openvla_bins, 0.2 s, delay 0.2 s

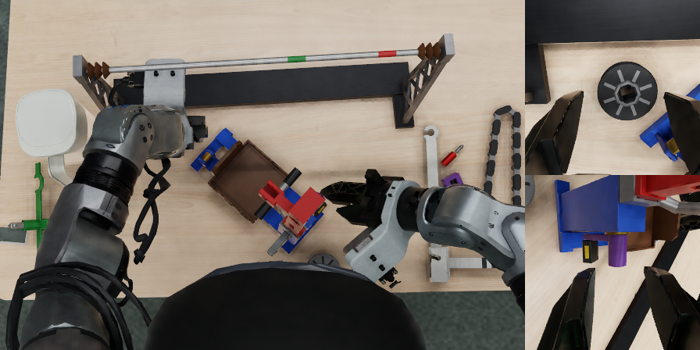R 91 32 727, -66 -5 75, -56 -62 -54, 33. L -119 -59 818, 0 -8 100, 100 -1 0, 59. Camera 821, 0 -18 -98

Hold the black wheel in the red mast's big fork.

128 128 128 128 128 128 106 128 128 130 128 128 128 189
